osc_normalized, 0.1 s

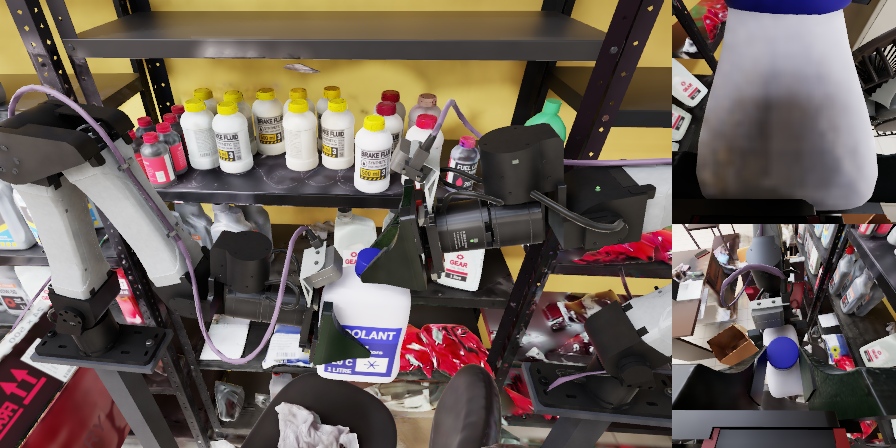R 5 -46 120, 7 96 -29, 100 -8 -5, 41. L 1 -37 -13, 8 -98 -18, -100 -8 3, 59. Camera -381 -48 460, 80 10 -59, 12 -99 -1

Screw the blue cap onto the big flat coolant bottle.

[0.011, -0.001, -0.001, 0.001, 0.009, -0.079, 0.19, 0.013, 0.007, -0.008, 0.013, -0.006, 0.078, 0.58]
